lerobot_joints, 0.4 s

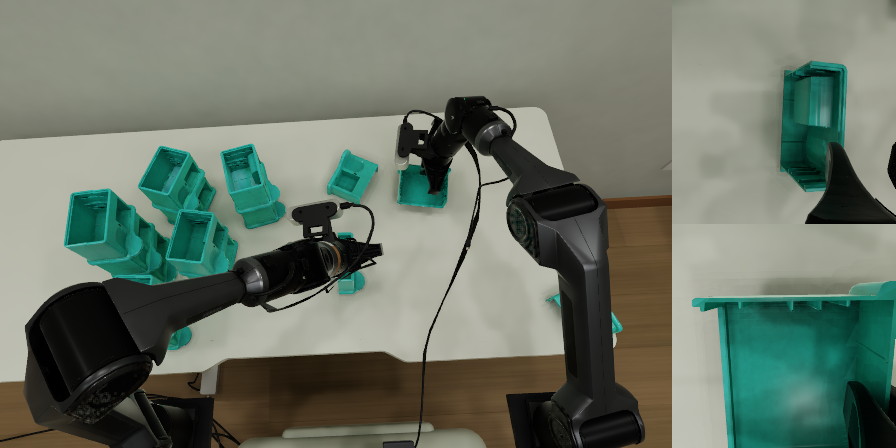R joints 13 143 -115 9 58 -74, 498 -160 63, 10 17 -98, 99 -14 7, 7. L joints -51 103 -57 30 25 -82, 279 21 141, 38 -23 -89, 5 -96 27, 29. Camera 25 8 852, 40 3 -91, -1 -100 -4
{"right_j1.pos": 13.4, "right_j2.pos": 143.3, "right_j3.pos": -114.8, "right_j4.pos": 9.5, "right_j5.pos": 57.6, "right_j6.pos": -74.1, "right_grip.pos": 7, "left_j1.pos": -50.7, "left_j2.pos": 103.4, "left_j3.pos": -57.0, "left_j4.pos": 29.5, "left_j5.pos": 24.8, "left_j6.pos": -81.8, "left_grip.pos": 29}

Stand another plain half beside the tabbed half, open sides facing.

{"right_j1.pos": 14.3, "right_j2.pos": 129.7, "right_j3.pos": -98.3, "right_j4.pos": 28.4, "right_j5.pos": 56.7, "right_j6.pos": -55.1, "right_grip.pos": 0, "left_j1.pos": -35.8, "left_j2.pos": 86.6, "left_j3.pos": -36.4, "left_j4.pos": 25.8, "left_j5.pos": -12.2, "left_j6.pos": -87.4, "left_grip.pos": 30}
